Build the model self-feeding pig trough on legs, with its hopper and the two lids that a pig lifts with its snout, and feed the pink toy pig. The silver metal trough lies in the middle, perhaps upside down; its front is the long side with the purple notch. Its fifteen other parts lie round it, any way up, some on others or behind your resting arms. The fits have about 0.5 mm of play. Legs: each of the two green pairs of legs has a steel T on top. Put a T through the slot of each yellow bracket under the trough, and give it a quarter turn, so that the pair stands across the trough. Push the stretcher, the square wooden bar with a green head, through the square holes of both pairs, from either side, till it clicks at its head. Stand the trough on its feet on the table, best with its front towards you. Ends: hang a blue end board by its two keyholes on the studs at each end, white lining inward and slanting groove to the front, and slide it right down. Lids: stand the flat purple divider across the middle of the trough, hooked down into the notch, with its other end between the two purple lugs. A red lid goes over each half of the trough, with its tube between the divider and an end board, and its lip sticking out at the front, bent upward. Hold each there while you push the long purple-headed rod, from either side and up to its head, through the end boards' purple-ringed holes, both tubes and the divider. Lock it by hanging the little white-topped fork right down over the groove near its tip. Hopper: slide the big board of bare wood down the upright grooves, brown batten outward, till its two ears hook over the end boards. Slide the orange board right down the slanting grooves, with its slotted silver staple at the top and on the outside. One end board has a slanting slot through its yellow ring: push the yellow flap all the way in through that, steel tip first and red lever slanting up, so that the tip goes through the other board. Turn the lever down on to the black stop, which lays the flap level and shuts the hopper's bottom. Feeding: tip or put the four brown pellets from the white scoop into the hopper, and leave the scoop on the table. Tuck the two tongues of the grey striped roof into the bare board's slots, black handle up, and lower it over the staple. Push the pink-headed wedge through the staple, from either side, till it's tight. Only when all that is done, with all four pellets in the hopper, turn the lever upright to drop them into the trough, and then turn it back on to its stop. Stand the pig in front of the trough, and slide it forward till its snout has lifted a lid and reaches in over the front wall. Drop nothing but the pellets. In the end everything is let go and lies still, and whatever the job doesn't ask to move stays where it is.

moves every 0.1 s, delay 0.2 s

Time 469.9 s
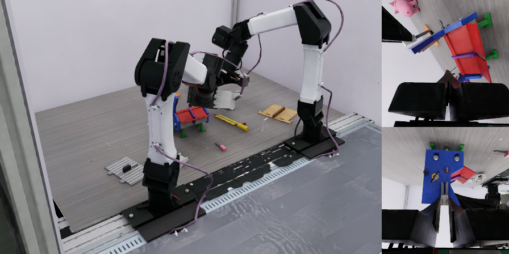C530 R518652576455585475553503415013 L502659563495569572484571431000

R504507495497501497490 L507487510507502499500
R502504496 L507487509507501499500
R501502497 L507487509507501498500
R501502498 L507488509507501498500
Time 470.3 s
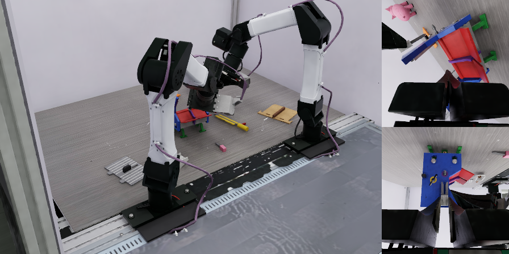C530 R518654576456586474551500414013 L503660564494569572481570431000

R502502499 L506489508506501498500
R502502499 L504492506504501499500
R502501499 L502495503
L501497501
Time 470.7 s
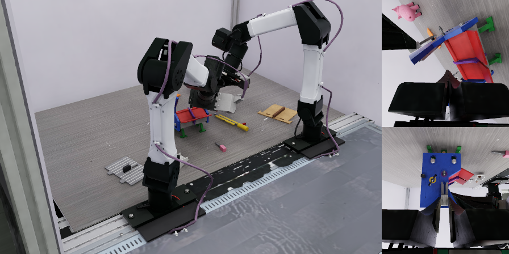C530 R518654575456586473551500414013 L504658565496566575481574435000

L500498500
hold
hold
R499503500501500499490
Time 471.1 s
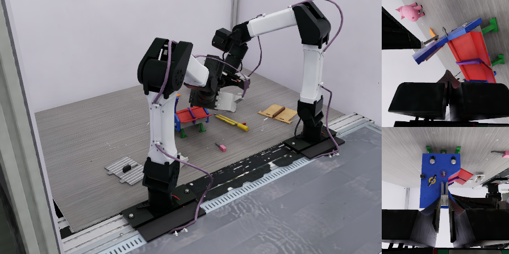C530 R518654575456586473551499414013 L504657566496565576481574436000

R498505500
R496508500501501498490
R496507501
R498507501
R499507502
R499505503
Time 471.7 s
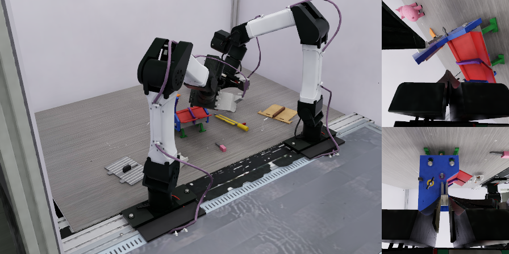C530 R518656574458586471552497414013 L504657566496565576481574436000

R498503504503501500490
R497500505504501500490
R497500505504501500490
R497500505504501500490
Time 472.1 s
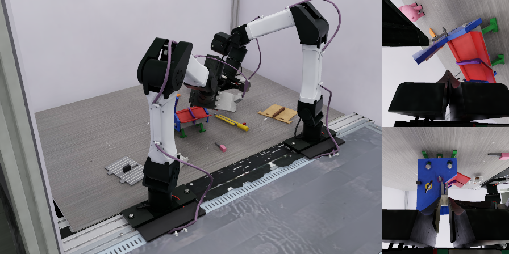C530 R518657574459586471551496414013 L504657566496565576481574436000

R497500505504501500490
R497500505503501501490
R497499505
R498499504
R499499502
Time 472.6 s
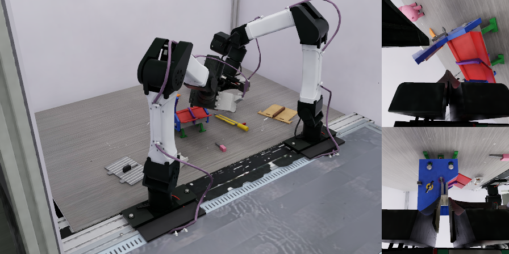C530 R518657574459587473551498414013 L504657566496565576481574435000

hold
hold
hold
hold
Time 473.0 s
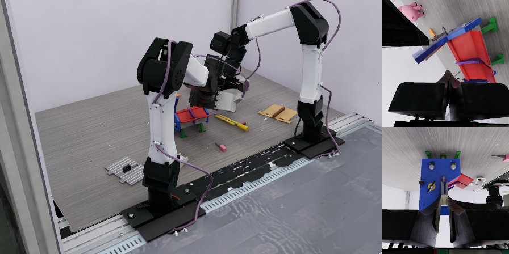C530 R517657575458587474551499414013 L504657566496565576481574435000

R500500501501500500490
R500501502
R499501502
hold
hold
hold
hold
hold
hold
R500501501
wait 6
R500501500
R500501501
R500501501
hold
hold
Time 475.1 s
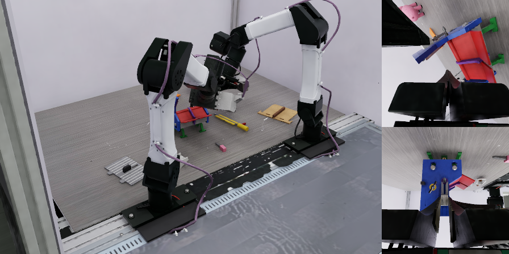C530 R517658575458587475551499414013 L504657566496565576481574436000

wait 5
R499503500
R498506500500501500490
R498509500
R500510500
R502513500
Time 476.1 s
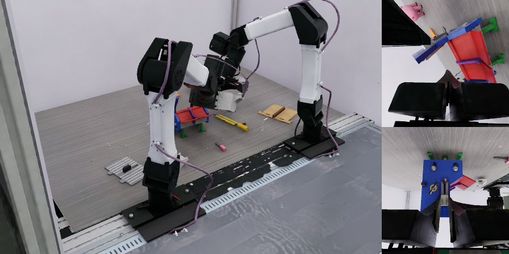C530 R516658576457587475551500414013 L504657566496565576481574436000

R502515500
R502517500
R501515501
R501513501
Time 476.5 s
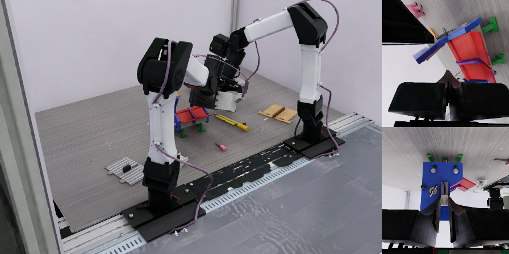C530 R517661575458587474551499414013 L504657566496565576481574436000

R502512500
R502510500
R502507500
R502505500
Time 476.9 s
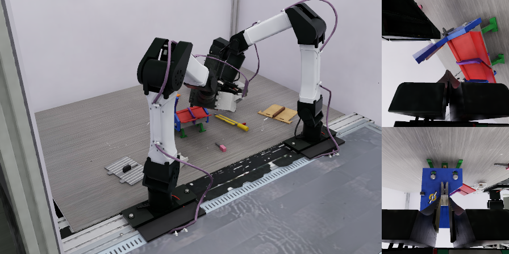C530 R517664575457587475551500414013 L504657566496565576481574436000

R502504500
R502504500
R502505500
R502504500
R502503500
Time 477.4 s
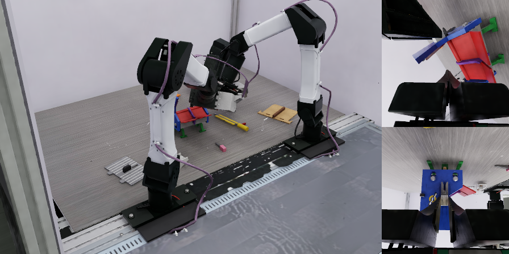C530 R517664575457587475551500414013 L504657566496565576481574436000

R501502500
hold
hold
hold
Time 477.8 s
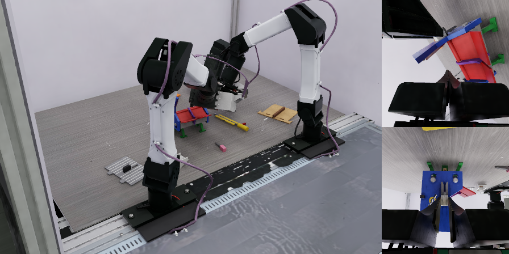C530 R517665576457587475550500414013 L504657566496565576481574436000

R501501499499500499532 L499478490500498500500
R501501499499500499532 L497456479500496499500
R502489503500500501529 L485439476502493498500
R502476506501499504500 L472434476505489496500
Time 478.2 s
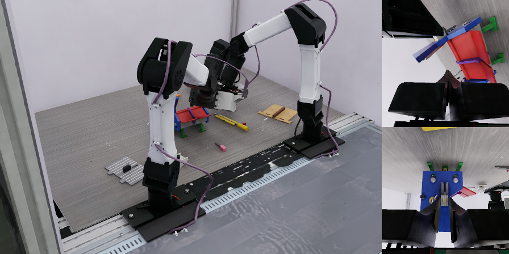C530 R517665576458587475550500413042 L504653564496565576481574435000

R506470505501498504500 L455447483506487497500
R509464505500498503500 L446462491505487497500
R512457506502497504500 L436482499504485499500
R514454506504497503500 L436493504505485499500
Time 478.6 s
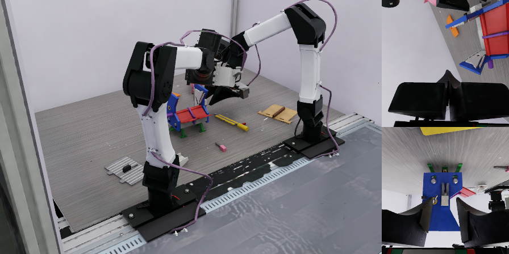C530 R519663577459588475549498413044 L496629560493556583492582444000

R531477511511495498500 L445502507504487500500
R547501515517493491500 L455508509503489501500
R566517520523490485496 L474512507501494501500
R578524522525487481500 L489514505
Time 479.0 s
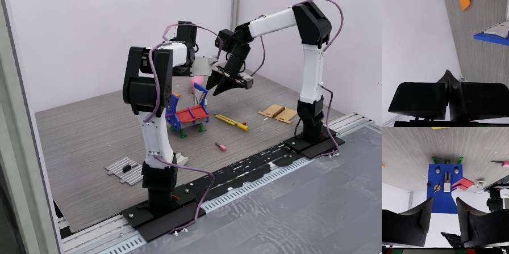C530 R524657581459589481550504413044 L475624561479551584502586449000

R587521523527484478494 L499517504
R592517523527482475500 L501518503
R596515517525481472494 L500519503497500500500
R598515513522480469500 L500519503497500500500
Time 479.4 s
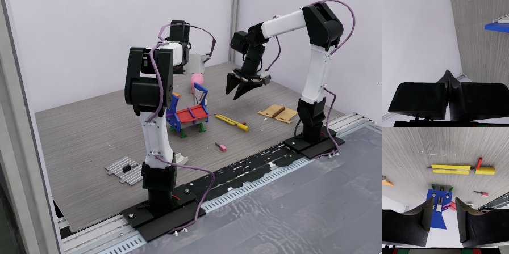C530 R548665588478598499558512419038 L472623562476549584503587450000

R590512507516481469500 L500517502497500500500
R582509503512483471500 L500511502
R565506501509485476500 L500503501
R554504499507487481500
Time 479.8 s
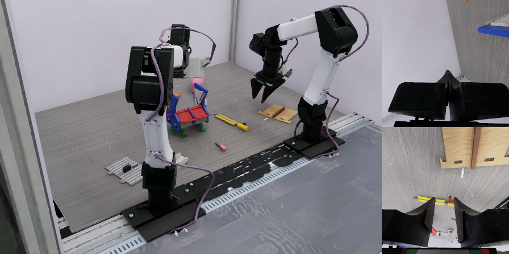C530 R573669591503599515570509429035 L473628562477552582502585447000

R536510503505490486500
R522517507503493491500
R512515508503495494500
R506508509503497497500
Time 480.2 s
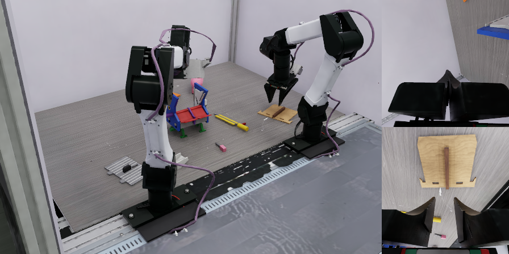C530 R585673590516597519576500435035 L473627563477551583502586448000

R503500510504497498500
R503497509504498498500
R504497507504498498500
R504497507503498498500
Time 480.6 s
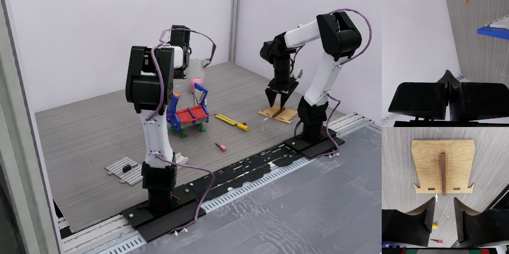C530 R585676590516597519577499436035 L473627563477551583502586448000

R503497506503499498500
R502498504
R501498503
R500498502
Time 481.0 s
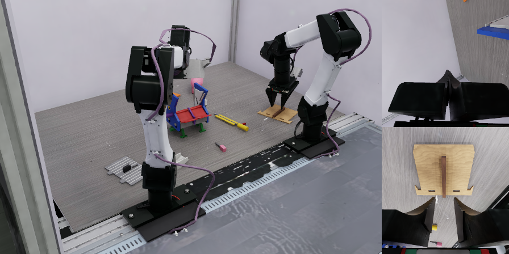C530 R586676591518596521577499437035 L473627563477551583502586448000

R499498501
R499498501
R499498501
R499498501
